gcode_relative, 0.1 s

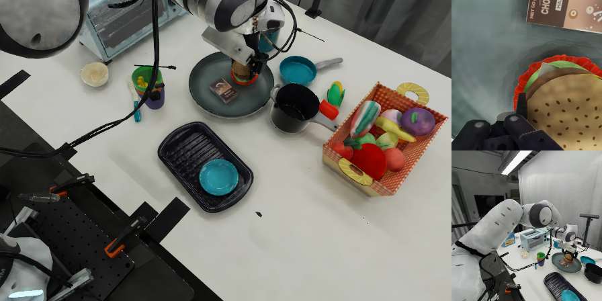R 723 -10 43, 1 1 -100, 2 100 1, 65. Camera 233 -360 691, 35 30 -89, 64 -77 -1

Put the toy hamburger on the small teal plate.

G91 G1 X-10.2 Y-5.6 Z11.7 A-0.1 B-0.1 C0.6 S24.4
